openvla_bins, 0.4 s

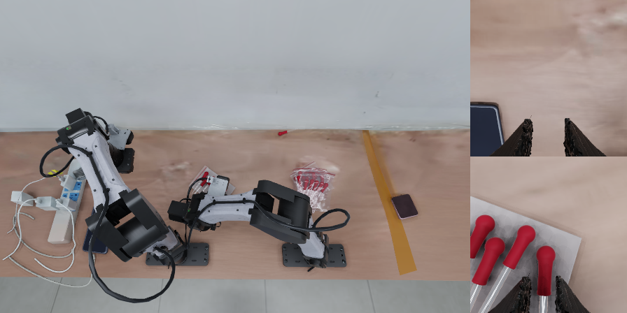R -49 134 864, 24 -26 94, 96 23 -18, 20. L -335 36 758, 1 33 94, 100 0 -1, 25. Camera 859, -1 -48 -88

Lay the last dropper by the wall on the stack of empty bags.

147 88 101 136 140 140 53 128 128 128 128 128 128 66
